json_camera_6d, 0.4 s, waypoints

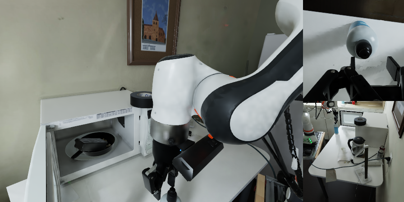R 35 238 399, -4 95 31, -74 18 -65, 55. Camera 551, 4 -95 -30
{"arm": {"position": [0.035, 0.238, 0.399], "rotation": [0.674, 0.250, -0.695, -0.738, 0.182, -0.650], "gripper": 0.055}}

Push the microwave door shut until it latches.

{"arm": {"position": [-0.007, 0.175, 0.367], "rotation": [0.659, 0.279, -0.699, -0.750, 0.174, -0.638], "gripper": 0.044}}
